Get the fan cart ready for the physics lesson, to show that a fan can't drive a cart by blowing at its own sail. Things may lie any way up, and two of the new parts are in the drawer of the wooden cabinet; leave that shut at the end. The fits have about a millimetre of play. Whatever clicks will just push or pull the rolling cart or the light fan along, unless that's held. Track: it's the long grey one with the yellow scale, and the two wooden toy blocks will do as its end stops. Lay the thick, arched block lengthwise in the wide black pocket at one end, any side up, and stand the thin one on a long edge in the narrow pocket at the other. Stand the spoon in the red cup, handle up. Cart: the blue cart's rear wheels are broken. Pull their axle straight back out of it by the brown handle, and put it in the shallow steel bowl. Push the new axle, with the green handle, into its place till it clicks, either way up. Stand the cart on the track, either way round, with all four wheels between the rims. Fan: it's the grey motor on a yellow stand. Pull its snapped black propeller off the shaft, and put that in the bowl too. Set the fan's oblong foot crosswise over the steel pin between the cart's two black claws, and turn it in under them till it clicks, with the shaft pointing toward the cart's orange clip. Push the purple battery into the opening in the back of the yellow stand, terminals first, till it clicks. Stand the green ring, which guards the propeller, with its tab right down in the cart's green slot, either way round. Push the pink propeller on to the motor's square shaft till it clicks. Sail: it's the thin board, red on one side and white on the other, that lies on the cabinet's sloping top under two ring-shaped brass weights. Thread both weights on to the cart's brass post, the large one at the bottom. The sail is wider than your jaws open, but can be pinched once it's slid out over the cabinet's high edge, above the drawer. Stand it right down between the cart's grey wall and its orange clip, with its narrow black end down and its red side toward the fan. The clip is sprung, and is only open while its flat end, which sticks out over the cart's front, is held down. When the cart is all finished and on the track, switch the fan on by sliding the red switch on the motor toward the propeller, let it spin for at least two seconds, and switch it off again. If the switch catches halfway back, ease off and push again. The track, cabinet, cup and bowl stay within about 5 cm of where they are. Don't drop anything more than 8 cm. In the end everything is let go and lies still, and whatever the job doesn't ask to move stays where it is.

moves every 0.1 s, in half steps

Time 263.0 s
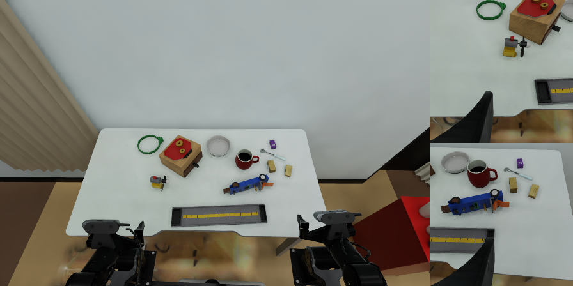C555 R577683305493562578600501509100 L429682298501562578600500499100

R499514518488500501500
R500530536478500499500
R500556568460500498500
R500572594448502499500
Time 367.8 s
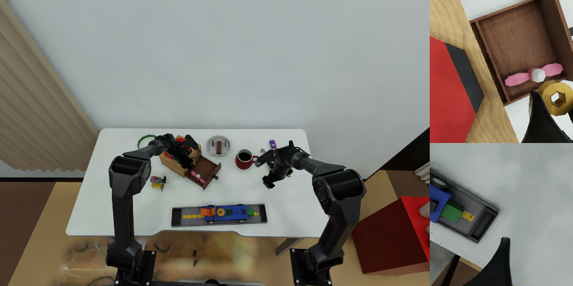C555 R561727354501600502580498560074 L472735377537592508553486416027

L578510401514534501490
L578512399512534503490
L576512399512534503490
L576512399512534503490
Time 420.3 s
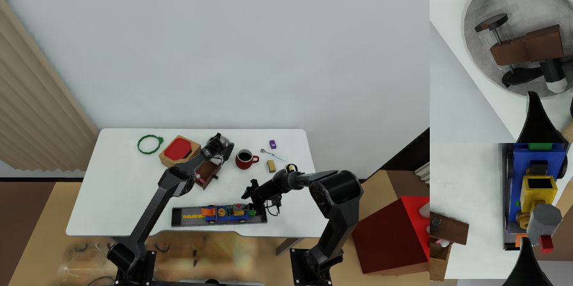C555 R527732331448585498505500400042 L493753415491585552455543422031

R509512489 L492456440488510499500
R509512489 L481470421476514501500
R508510492 L462492398462520504508
R508510492 L451510383454524507508
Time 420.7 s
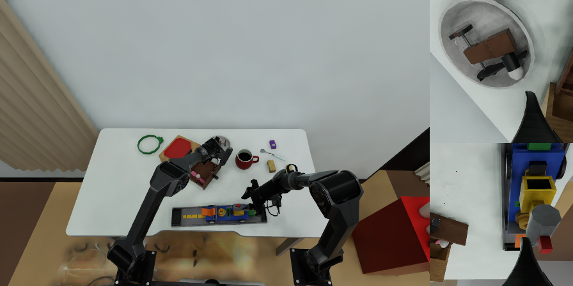C555 R527732331448585497505500400042 L490747400493591540448531421036

R508510492 L443516379450526507500
R508510492 L439518381450526505500
R508510492 L446514395456522505500
R508510492 L452512409462518504500
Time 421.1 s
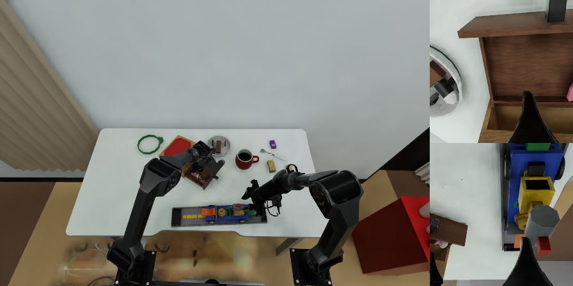C555 R527732331448585497505500400042 L482749384495598520436512424038

R506508494 L466508434472510504500
R504506498 L475504453478506503500
R504506500 L484502473486502501500
R504506500 L489500483492500500500
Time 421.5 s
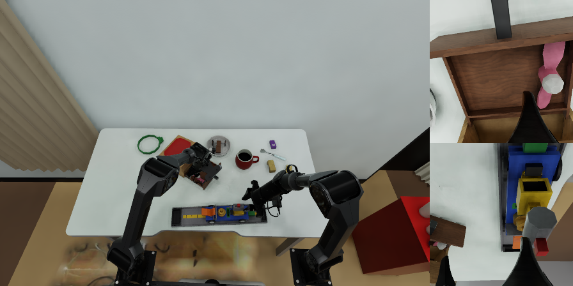C555 R527733330448586497505499400042 L478749376494599509432502426038

R504506500 L491500489
R504506500 L491500490
R504506500 L494498492
R504506500 L494498494
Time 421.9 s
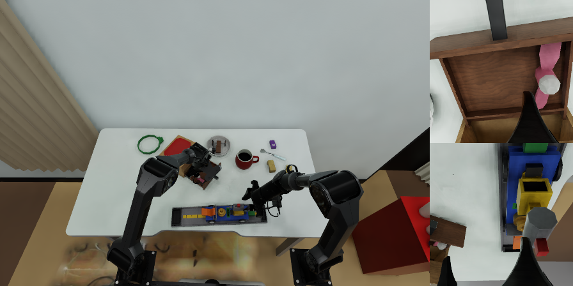C555 R527733330448586497505499400042 L478749375494599508432502427038

R504506500 L494498494
R504504500 L494500494
R502504498 L494500494
L494500494
L494500494
L494500494
